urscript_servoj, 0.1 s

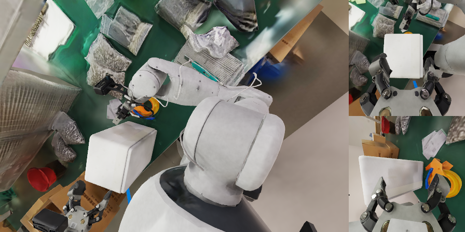R joints -101 -77 97 -128 -25 14 70, 347 -121 189, 51 70 -49, 5 -60 -80, 117. L joints 139 14 -149 -136 1 -27 -32, 284 83 365, 10 -75 -65, -99 -11 -3, 90. Camera 60 -304 749, 14 21 -97, -93 -30 -20
servoj([-1.7583, -1.3498, 1.6971, -2.2301, -0.4280, 0.2383, 1.2181]) # right
rq_move(8) # right
servoj([2.4336, 0.2386, -2.5970, -2.3676, 0.0093, -0.4683, -0.5626]) # left
rq_move(65) # left

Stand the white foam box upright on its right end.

halt
